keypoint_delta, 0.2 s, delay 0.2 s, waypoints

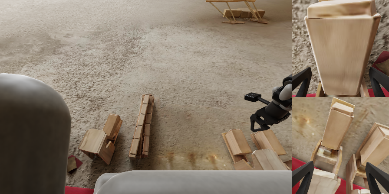R 473 510 332, 1 100 0, 91 -1 42, 74. L -478 644 344, -1 100 1, 97 1 -24, 84. Base. Camera 740, 0 71 70, 100 0 0

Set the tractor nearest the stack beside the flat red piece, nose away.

R501500499495500501504499504 L509502501506499496498501500 B500500500
